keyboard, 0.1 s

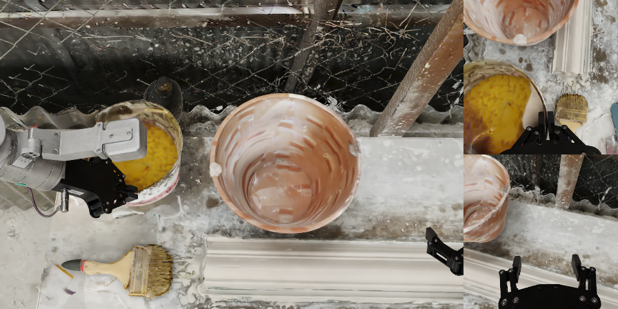R 322 657 165, -21 58 78, 96 -1 26, 71. L -153 655 221, 53 85 5, 13 -2 -99, 4. Camera 856, 0 92 40, 100 0 0

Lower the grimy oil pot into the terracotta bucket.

L> d14 r15 q1 x4
